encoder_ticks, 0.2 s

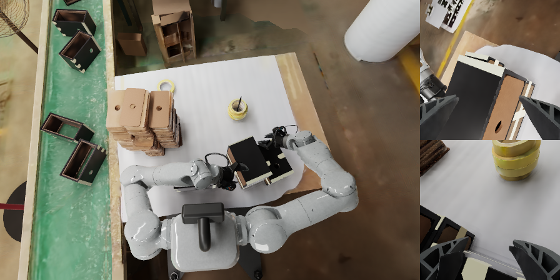R joints 34 -23 -76 -87 92 6 37, 431 -333 101, 37 56 -74, 60 -75 -27, 56. L joints 38 -68 -23 -131 18 37 -67, 218 -172 246, 4 -72 -69, -55 56 -62, 77. Camera 46 -18 1278, 32 -2 -95, -5 -100 0
2437,1789,1178,1064,3093,2112,2469,56,2476,1275,1786,558,2248,2465,1282,77

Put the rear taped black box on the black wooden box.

2603,1938,1093,1000,2963,2198,2471,55,2432,1202,1873,573,2305,2493,1266,77
